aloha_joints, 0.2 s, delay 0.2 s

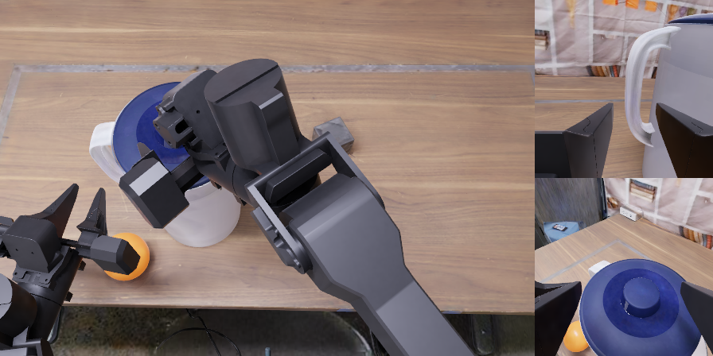R joints 36 109 116 -36 -8 -4, 430 97 340, 62 63 -48, 71 -70 -1, 81. L joints 7 84 28 52 19 -5, 412 240 193, 97 -22 -7, -21 -97 11, 35. Camera 152 1 794, 43 0 -90, 0 -100 0
[0.121, 1.460, 0.484, 0.908, 0.339, -0.087, 0.41, 0.633, 1.904, 2.024, -0.621, -0.145, -0.063, 0.94]

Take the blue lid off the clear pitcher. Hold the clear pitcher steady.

[0.109, 1.513, 0.535, 0.912, 0.326, -0.088, 0.41, 0.621, 1.896, 1.922, -0.493, -0.159, -0.062, 0.88]
